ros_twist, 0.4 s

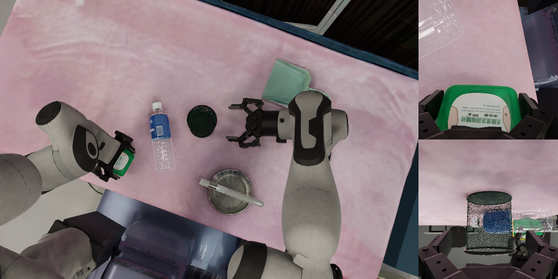R 577 15 74, -37 83 -42, -91 -41 1, 85. L 314 232 55, -10 -44 -89, -99 -1 12, 80. Camera 391 -17 1154, 10 6 -99, 49 -87 0

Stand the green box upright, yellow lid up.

right_twist: {linear: {x: 0.000, y: 0.000, z: 0.000}, angular: {x: 0.00, y: 0.00, z: 0.00}}
right_gripper: {position: 0.085}
left_twist: {linear: {x: 0.030, y: 0.049, z: 0.014}, angular: {x: 0.30, y: 1.04, z: 1.09}}
left_gripper: {position: 0.060}
